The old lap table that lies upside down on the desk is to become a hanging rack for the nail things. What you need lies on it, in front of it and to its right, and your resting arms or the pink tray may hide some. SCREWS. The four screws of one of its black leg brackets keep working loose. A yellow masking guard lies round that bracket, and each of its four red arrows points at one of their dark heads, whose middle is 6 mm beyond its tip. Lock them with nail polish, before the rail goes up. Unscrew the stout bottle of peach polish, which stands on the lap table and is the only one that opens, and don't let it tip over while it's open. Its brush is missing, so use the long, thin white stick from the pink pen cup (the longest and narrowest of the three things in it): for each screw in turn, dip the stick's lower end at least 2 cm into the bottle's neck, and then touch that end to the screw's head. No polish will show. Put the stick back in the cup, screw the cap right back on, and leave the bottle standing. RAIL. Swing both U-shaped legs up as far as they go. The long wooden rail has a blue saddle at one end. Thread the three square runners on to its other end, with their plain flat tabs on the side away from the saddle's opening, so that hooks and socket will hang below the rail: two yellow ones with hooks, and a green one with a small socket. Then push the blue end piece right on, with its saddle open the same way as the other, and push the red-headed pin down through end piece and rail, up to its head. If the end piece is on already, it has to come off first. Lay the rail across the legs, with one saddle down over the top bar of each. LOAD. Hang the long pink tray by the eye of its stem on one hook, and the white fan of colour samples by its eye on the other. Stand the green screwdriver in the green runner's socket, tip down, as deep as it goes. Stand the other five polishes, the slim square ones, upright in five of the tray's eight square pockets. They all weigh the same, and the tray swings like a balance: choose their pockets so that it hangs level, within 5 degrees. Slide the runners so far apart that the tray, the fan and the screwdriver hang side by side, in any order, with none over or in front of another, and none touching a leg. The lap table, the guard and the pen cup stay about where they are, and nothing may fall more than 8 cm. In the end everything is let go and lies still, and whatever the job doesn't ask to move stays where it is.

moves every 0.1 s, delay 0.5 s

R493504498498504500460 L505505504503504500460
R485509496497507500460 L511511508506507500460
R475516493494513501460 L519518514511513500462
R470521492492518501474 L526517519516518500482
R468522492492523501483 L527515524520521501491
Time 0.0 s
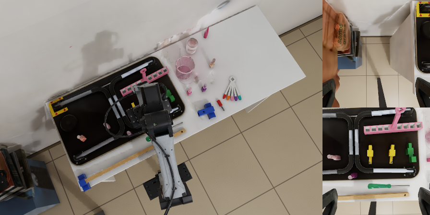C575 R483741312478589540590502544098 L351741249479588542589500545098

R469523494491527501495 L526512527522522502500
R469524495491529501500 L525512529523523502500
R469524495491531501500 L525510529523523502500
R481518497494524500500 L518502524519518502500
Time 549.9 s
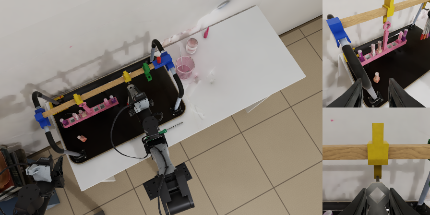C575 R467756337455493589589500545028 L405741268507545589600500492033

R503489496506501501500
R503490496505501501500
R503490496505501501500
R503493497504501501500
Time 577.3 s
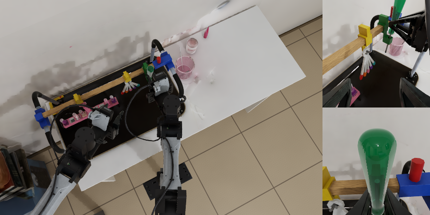C575 R486741346456510589590504544019 L455739310542533585590499456060

R499506503
R500504503
R500503502
R500503502
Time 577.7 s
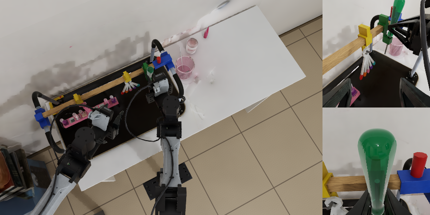C575 R485743346456509589590503544019 L455739310542533585590499456060

R500504501
R500504501
R500504501
R500503501
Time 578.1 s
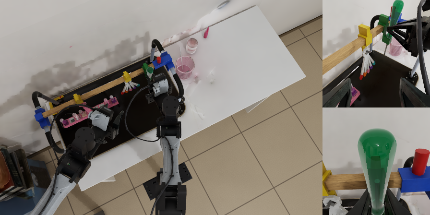C575 R485744347456508589590503544019 L455739310542533585590499456060

R500503501
R500503500
R500503500
R500503500
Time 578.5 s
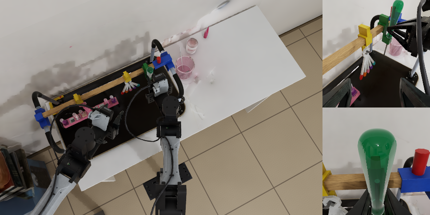C575 R485744347456508589590503544019 L455739310542533585590499456060

R500503500
R500503500
R500503500
R500503500
R500502500
R500502500499500500515 L490503491499498500500
R500502500499500500515 L480506482498497501500
R503501494499500500513 L470510472498495501500
R506499489 L465505467499494500500
R509496484 L461500468500492500500
R511490481503500499500 L460501471499492499500
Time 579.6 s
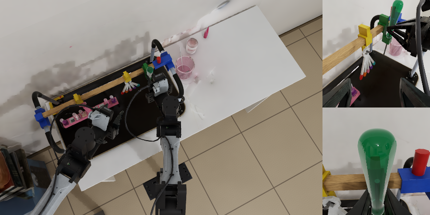C575 R485745347456508589590503544026 L455740309541534584590499456060

R512488480504500499500 L460506470498491500500
R510490480503499499500 L461511470497492500500
R503495479 L462514468496492501500
R498498477501499498500 L462514468496492501500
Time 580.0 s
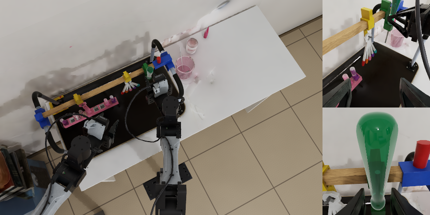C575 R486747345457511590590504543032 L447742299538536585591500459060

R494500477500499497500 L463513469496492501500
R490501471499501496528 L463514469496493501500
R486503467498502495528 L464515471496494501500
R487506469498504495515 L469516474496495501500
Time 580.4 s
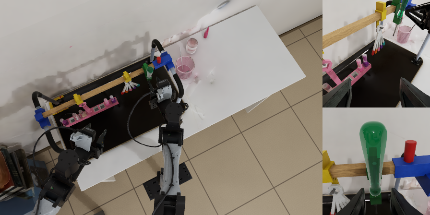C575 R489745339458509590591504542032 L436744290532538587594499465060

R492507474497505495500 L477514480497497501500
R497510481496506495500 L485513484497499501500
R499510484496506495500 L489512487497500500500
R500508486498505496500 L491511489
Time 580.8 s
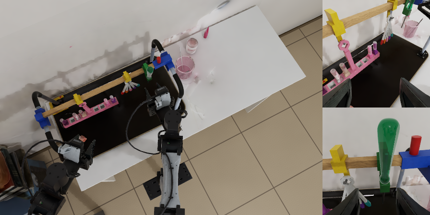C575 R484745329456510589590503544060 L425746281526539588596500472060

R501505489499505496500 L492510490
R502504491500504497500 L495508493
R501501492500503497500 L497508494
R501500492501503498500 L498507496
